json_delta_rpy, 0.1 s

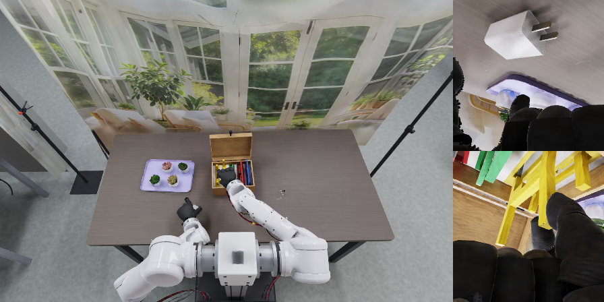R 485 58 157, 22 54 -81, -96 -2 -27, 6, tips 19 -132 189, 17 -154 185, -2 -123 118, 10 -123 107, 24 -120 99. L 364 221 58, 61 -35 -71, 50 87 0, 57, tips -38 105 201, -32 175 200, -28 122 116, -12 121 111, 6 120 103. Camera -180 16 1365, 57 1 -82, -1 -100 -2

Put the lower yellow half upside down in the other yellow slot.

{"right": {"grip": 0.00}, "left": {"grip": 0.66}}
